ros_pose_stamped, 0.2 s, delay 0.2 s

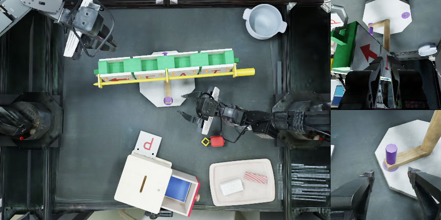R 53 -55 73, 25 86 -44, 96 -28 -1, 45. L 198 139 243, -24 -66 -71, 95 -32 -2, 6. Camera 4 -9 862, 4 1 -100, 0 -100 -1
right_pose: {position: {x: 0.0530, y: -0.0548, z: 0.0728}, orientation: {x: -0.680, y: -0.508, z: -0.422, w: 0.319}}
right_gripper: {position: 0.0446}
left_pose: {position: {x: 0.1983, y: 0.1391, z: 0.2428}, orientation: {x: 0.749, y: 0.541, z: -0.317, w: 0.213}}
left_gripper: {position: 0.0055}

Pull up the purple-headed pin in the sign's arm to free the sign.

right_pose: {position: {x: 0.0579, y: -0.0560, z: 0.0735}, orientation: {x: -0.681, y: -0.503, z: -0.426, w: 0.319}}
right_gripper: {position: 0.0453}
left_pose: {position: {x: 0.1966, y: 0.1385, z: 0.2451}, orientation: {x: 0.750, y: 0.538, z: -0.319, w: 0.217}}
left_gripper: {position: 0.0045}
